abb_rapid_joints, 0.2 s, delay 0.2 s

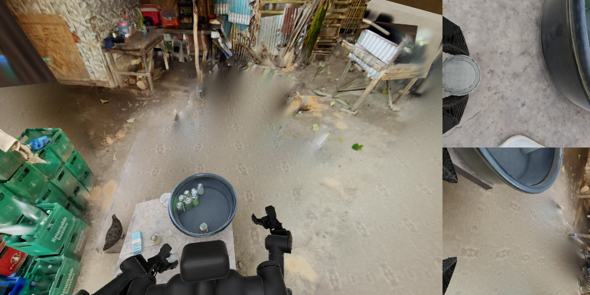R joints 8 -8 -18 -115 11 45 40, 481 -339 198, 78 21 -59, 26 -97 0, 95. L joints 21 67 -25 -122 38 34 0, 265 242 74, 35 -35 -87, -71 -71 0, 49. Camera -64 -55 1442, 68 -4 -73, -8 -100 -1
T_ROB_R: MoveAbsJ [7.9,-7.6,-18.1,-115.0,10.5,45.5,40.3], vmax, fine, tool0;
T_ROB_R: g_MoveTo 94.6;
T_ROB_L: MoveAbsJ [21.0,66.6,-25.0,-122.0,38.4,34.3,0.2], vmax, fine, tool0;
T_ROB_L: g_MoveTo 49.4;

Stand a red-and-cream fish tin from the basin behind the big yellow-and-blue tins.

T_ROB_L: MoveAbsJ [20.4,65.4,-26.1,-119.6,36.8,32.5,-1.1], vmax, fine, tool0;
T_ROB_L: g_MoveTo 70.6;
